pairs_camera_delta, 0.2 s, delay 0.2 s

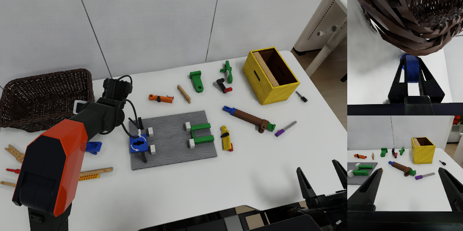R 355 130 519, -19 -87 45, 98 -15 11, 92. L -236 -29 739, -39 -15 91, 16 -98 -10, 14. Camera 671, 0 -51 -86

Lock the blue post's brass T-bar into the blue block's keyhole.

L: position x=+0 y=-6 z=-11 rotation rx=+0.0 ry=-0.3 rz=-0.4 grip=-13
